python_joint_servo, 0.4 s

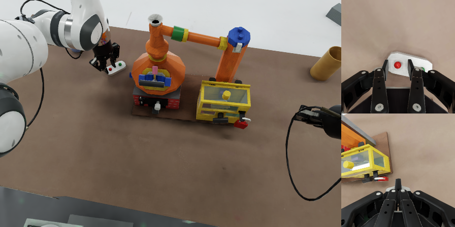R joints 41 -40 -30 -152 -22 147 36, 465 -294 232, 48 24 -84, -8 -95 -31, 0. L joints -13 30 6 -94 -3 125 -63, 681 363 23, 0 1 -100, 87 -50 0, 39. Camera 140 4 763, 45 8 -89, 19 -98 1
right.servo_j([0.714, -0.703, -0.530, -2.658, -0.380, 2.562, 0.635])
right.gripper.move(0.000)
left.servo_j([-0.226, 0.522, 0.105, -1.646, -0.057, 2.182, -1.092])
left.gripper.move(0.039)

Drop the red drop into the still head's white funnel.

left.servo_j([-0.226, 0.522, 0.105, -1.645, -0.057, 2.177, -1.092])
left.gripper.move(0.000)
